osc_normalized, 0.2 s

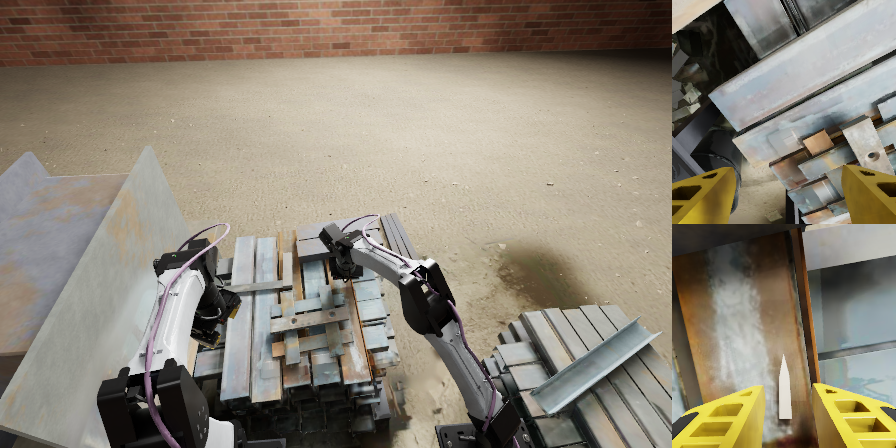R 474 -3 23, 32 -2 -95, -4 -100 1, 27. L 242 311 173, 0 -1 -100, 92 -39 0, 59. Camera -110 63 858, 70 -4 -71, -7 -100 -1

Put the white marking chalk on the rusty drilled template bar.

[0.004, 0.002, -0.030, 0.000, 0.000, 0.000, 0.46, 0.000, 0.000, 0.000, 0.000, 0.000, 0.000, -0.25]
